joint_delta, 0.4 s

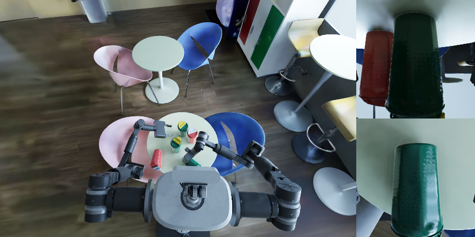R joints -47 90 27 -97 35 102 28, 367 -11 150, 16 16 -97, 70 -71 0, 80. L joints -112 -95 100 -68 -59 72 -101, 608 140 76, 16 -87 -47, 98 17 1, 80. Camera -128 49 1456, 53 2 -85, 4 -100 0

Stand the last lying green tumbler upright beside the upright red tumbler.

R421433451486406317496500
